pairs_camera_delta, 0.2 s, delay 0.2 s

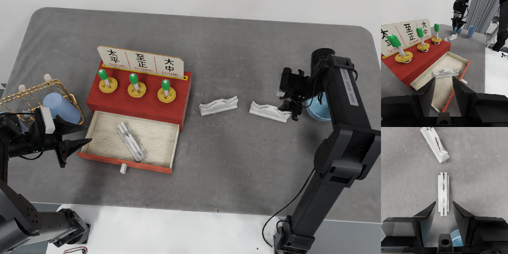R 303 -79 895, -33 26 91, 29 -89 36, 40. L -297 21 760, 79 -14 60, 45 80 -40, 38. Camera 876, 2 -38 -92

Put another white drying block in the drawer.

R: position x=-10 y=+7 z=+13 rotation rx=-0.7 ry=-0.3 rz=+0.2 grip=+2 | L: position x=+0 y=+0 z=+0 grip=+1
